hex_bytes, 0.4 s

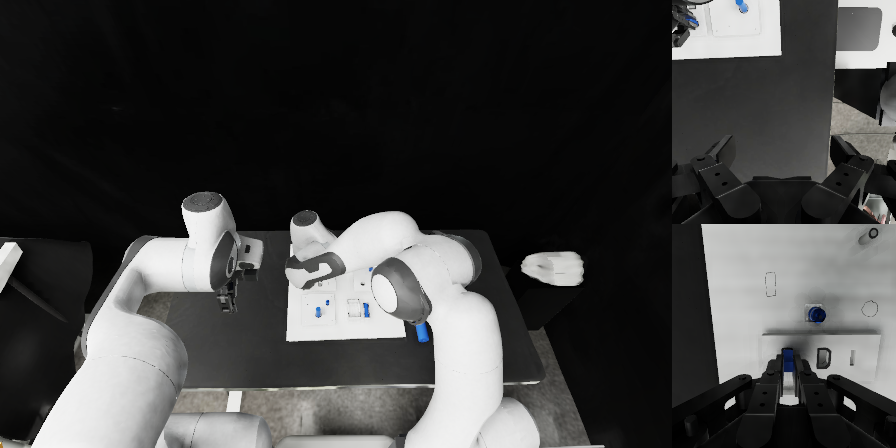R -68 1051 640, 1 100 0, 100 -1 4, 9. L -234 786 438, -1 100 -2, 1 -2 -100, 85. Camera 1093, 2 76 65, 100 -2 0

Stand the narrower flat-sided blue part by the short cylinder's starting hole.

7F68066E27FF7FE7F9FFF800800800800800800003
